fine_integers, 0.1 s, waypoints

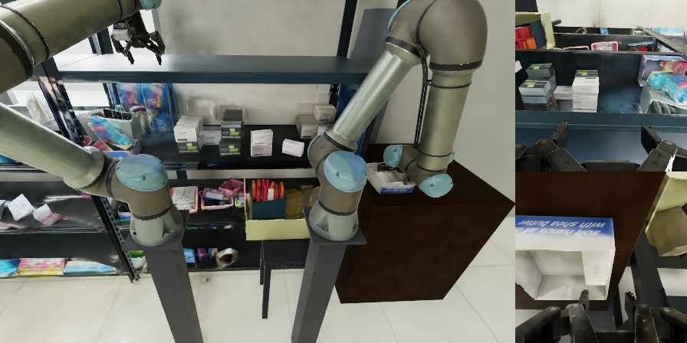R 340 -620 114, 74 5 -67, -6 100 0, 47. L 366 334 541, 47 -1 -88, 0 100 -1, 88. Camera -565 3 697, 84 -5 -54, -5 -100 2
34028,-61961,11363,-693,22986,375,4651,36590,33356,54117,-112,26492,-172,8759

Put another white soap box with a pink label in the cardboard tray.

33419,-51981,14741,-3492,22773,1673,5369,36591,33356,54120,-112,26491,-171,8760
